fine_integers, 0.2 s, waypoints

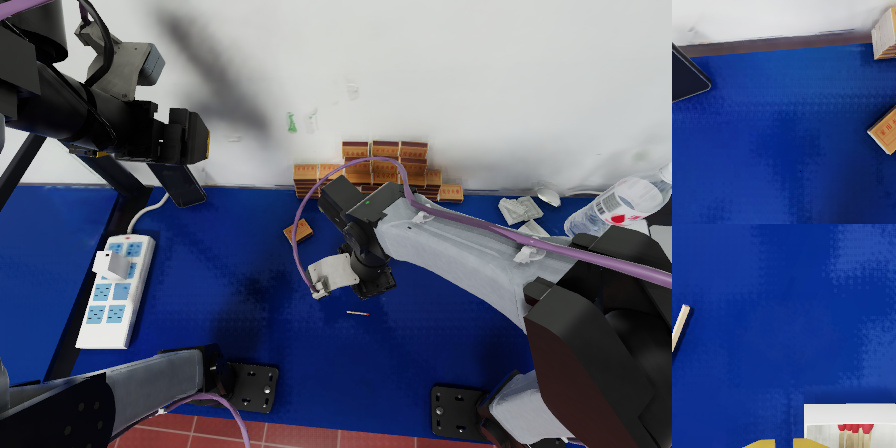R 192 0 38, -9 12 -99, 90 44 -3, 1. L 278 270 303, 47 -2 -88, -3 -100 0, 93. Camera 19 -5 628, 44 9 -89, 11 -99 -5
19169,-22,3838,-15932,-25419,-831,95,27752,26983,30281,30383,-372,7549,9276

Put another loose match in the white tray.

20208,524,3796,-15628,-25501,-1548,0,27736,26971,30288,30379,-374,7549,9297
